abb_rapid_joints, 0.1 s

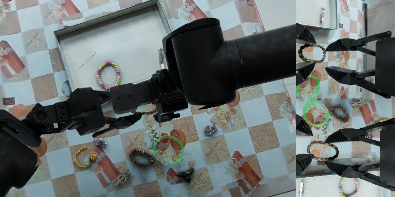R joints -85 -25 101 -109 -63 68 14, 364 -19 117, 1 17 -99, 100 0 1, 34. L joints -33 48 -63 -93 28 2 -44, 379 32 100, 0 -86 -50, -100 0 0, 35. Camera 196 48 1018, 21 -5 -98, -26 -97 0
T_ROB_R: MoveAbsJ [-84.7,-25.5,101.0,-109.2,-62.8,68.3,13.7], vmax, fine, tool0;
T_ROB_R: g_MoveTo 34.0;
T_ROB_L: MoveAbsJ [-33.2,48.1,-62.9,-93.2,27.5,2.4,-43.9], vmax, fine, tool0;
T_ROB_L: g_MoveTo 34.8;

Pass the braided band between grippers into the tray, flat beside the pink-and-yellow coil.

T_ROB_R: MoveAbsJ [-85.6,-31.9,103.3,-114.3,-60.8,65.7,15.1], vmax, fine, tool0;
T_ROB_R: g_MoveTo 34.2;
T_ROB_L: MoveAbsJ [-31.9,49.8,-61.1,-93.9,30.0,3.9,-39.4], vmax, fine, tool0;
T_ROB_L: g_MoveTo 24.6;
